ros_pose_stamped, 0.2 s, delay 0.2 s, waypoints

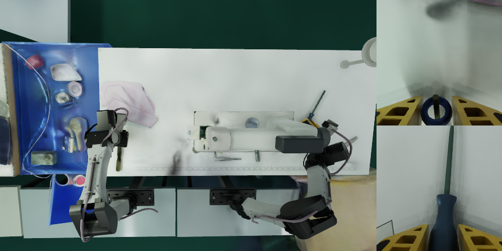R 341 -547 17, 75 -8 -66, -35 -89 -30, 25. L 276 264 19, -14 2 -99, -13 -99 0, 24. Camera 451 4 1010, -13 -3 -99, 0 -100 3
right_pose: {position: {x: 0.3407, y: -0.5473, z: 0.0172}, orientation: {x: -0.881, y: 0.229, z: -0.410, w: 0.062}}
right_gripper: {position: 0.0247}
left_pose: {position: {x: 0.2759, y: 0.2638, z: 0.0188}, orientation: {x: -0.995, y: 0.064, z: 0.072, w: 0.004}}
left_gripper: {position: 0.0235}

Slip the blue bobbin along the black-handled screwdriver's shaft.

right_pose: {position: {x: 0.3507, y: -0.5852, z: 0.0403}, orientation: {x: -0.879, y: 0.230, z: -0.412, w: 0.063}}
right_gripper: {position: 0.0000}
left_pose: {position: {x: 0.3120, y: 0.2608, z: 0.0298}, orientation: {x: -0.995, y: 0.063, z: 0.074, w: 0.001}}
left_gripper: {position: 0.0133}
